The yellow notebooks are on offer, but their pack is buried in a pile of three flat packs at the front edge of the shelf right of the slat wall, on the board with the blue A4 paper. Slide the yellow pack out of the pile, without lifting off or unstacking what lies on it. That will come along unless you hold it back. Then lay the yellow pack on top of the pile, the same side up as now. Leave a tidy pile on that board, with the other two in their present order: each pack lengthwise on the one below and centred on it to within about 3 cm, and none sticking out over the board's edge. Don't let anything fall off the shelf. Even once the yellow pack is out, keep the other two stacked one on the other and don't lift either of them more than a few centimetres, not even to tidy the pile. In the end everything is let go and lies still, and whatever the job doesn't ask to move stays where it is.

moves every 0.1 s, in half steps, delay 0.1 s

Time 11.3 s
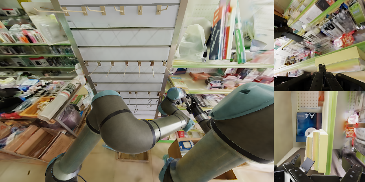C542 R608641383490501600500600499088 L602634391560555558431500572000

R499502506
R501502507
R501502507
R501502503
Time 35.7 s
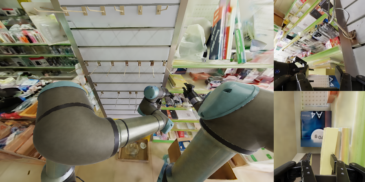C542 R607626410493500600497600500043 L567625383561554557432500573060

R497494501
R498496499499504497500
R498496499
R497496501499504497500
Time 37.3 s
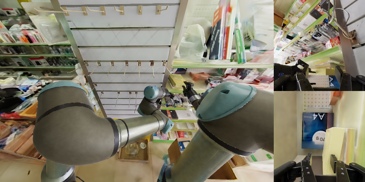C542 R607623413497500600499600500043 L567625383561554557432500573060

R500504515
R501506513
R501506513
R499504513
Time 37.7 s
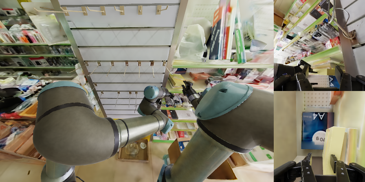C542 R607623415497500600499600500043 L567625383561554557432500573060

R500504511
R500504511
R500506509
R500504509
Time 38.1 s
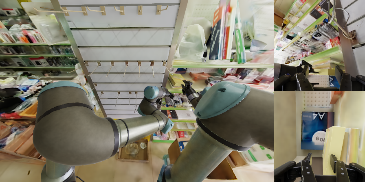C542 R607623417497500600499600500043 L567625383561554557432500573060

R499506506
R499504506
R499504506
R499504506
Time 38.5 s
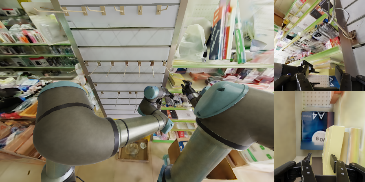C542 R607623418497500600499600500043 L567625383561554557432500573060

R499504506
R500504504
R501504507
R501506507
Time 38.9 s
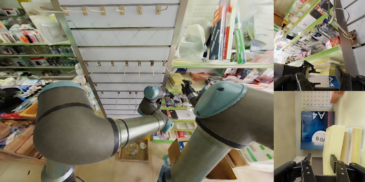C542 R606623419497500600499600500043 L567625383561554557432500573060

R501506507
R500504504
R499504506
R499504506
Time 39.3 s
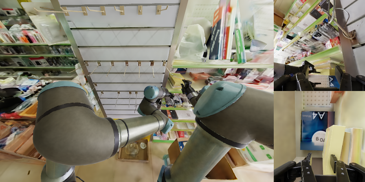C542 R607623420497500600499600500043 L567625383561554557432500573060

R500504504
R500504500
R500504500
R500504500
R500504500
hold
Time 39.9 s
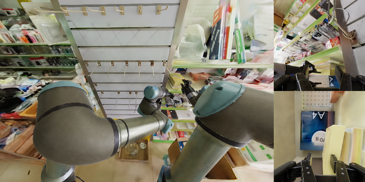C542 R607624421497500600499600500043 L567625383561554557432500573060

hold
R507502484
R520502441501498498500
R536502385501492498500
R534500344501488498500
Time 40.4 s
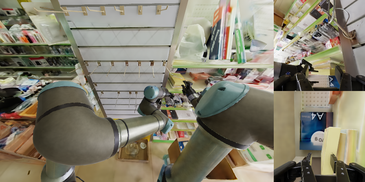C542 R608625414495501600499600499043 L567625383561554557432500573060

R522504332500488500500
R505506351500490500500
R499506399502494501500
R499502453
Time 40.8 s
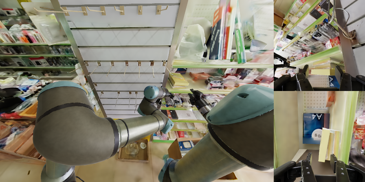C542 R612626387488501599500600499043 L567625383561554557432500573060

R500498489
hold
hold
hold
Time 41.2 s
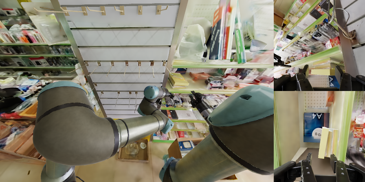C542 R611627383488500599499600500043 L567625383561554557432500573060

hold
hold
hold
hold
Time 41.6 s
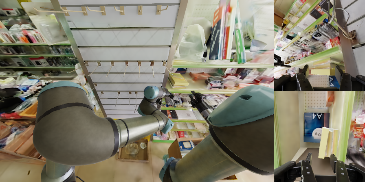C542 R611626383488500599499600500043 L567625383561554557432500573060

hold
hold
hold
hold
